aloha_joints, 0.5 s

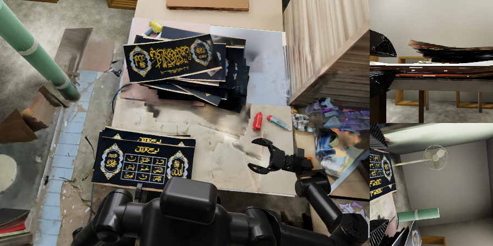R joints 48 -81 -11 -103 -75 -33 68, 308 -254 337, 17 98 0, 98 -17 -14, 105. L joints 31 35 -52 -80 -38 33 81, 131 251 29, 100 -2 1, 1 0 -100, 21. Camera 62 21 1384, 32 2 -95, 10 -100 2
[0.548, 0.606, -0.916, -1.394, -0.660, 0.572, 1.410, 0.20, 0.845, -1.408, -0.187, -1.802, -1.317, -0.568, 1.183, 1.00]

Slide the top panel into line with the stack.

[0.680, 0.581, -0.825, -1.409, -0.746, 0.544, 1.430, 0.21, 0.845, -1.408, -0.187, -1.802, -1.317, -0.568, 1.183, 1.00]
